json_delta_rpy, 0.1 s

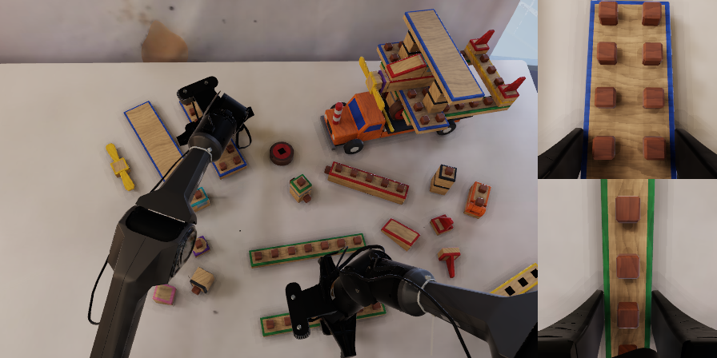R 186 -49 14, -3 18 -98, 99 17 0, 32. L 582 169 20, 44 23 -87, 45 -89 0, 63. Camera 10 47 845, 48 0 -88, -1 -100 0

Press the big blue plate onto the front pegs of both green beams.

{"right": {"rotation": {"roll": -0.3, "pitch": -0.3, "yaw": 0.0}, "grip": 0.47}, "left": {"position": {"x": 0.6, "y": -0.2, "z": 0.1}, "rotation": {"roll": 0.2, "pitch": -0.1, "yaw": 0.0}, "grip": 0.23}}
